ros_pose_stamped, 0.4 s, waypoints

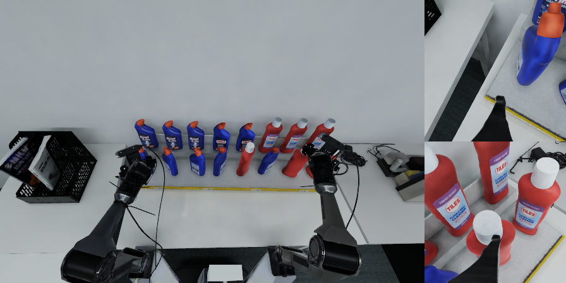R 347 -460 315, 55 -54 -64, -72 -69 -4, 80. L 333 324 256, 56 38 -73, 50 -86 -7, 73. Camera -71 30 947, 62 -4 -79, -2 -100 3
right_pose: {position: {x: 0.3475, y: -0.4599, z: 0.3154}, orientation: {x: 0.830, y: -0.363, z: 0.397, w: 0.149}}
right_gripper: {position: 0.0800}
left_pose: {position: {x: 0.3333, y: 0.3240, z: 0.2564}, orientation: {x: -0.902, y: -0.227, z: -0.344, w: 0.127}}
left_gripper: {position: 0.0729}

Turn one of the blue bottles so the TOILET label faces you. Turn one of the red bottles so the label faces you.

right_pose: {position: {x: 0.4135, y: -0.5583, z: 0.2888}, orientation: {x: 0.753, y: -0.493, z: 0.361, w: 0.244}}
right_gripper: {position: 0.0752}
left_pose: {position: {x: 0.4270, y: 0.3285, z: 0.2557}, orientation: {x: -0.828, y: -0.352, z: -0.378, w: 0.219}}
left_gripper: {position: 0.0673}
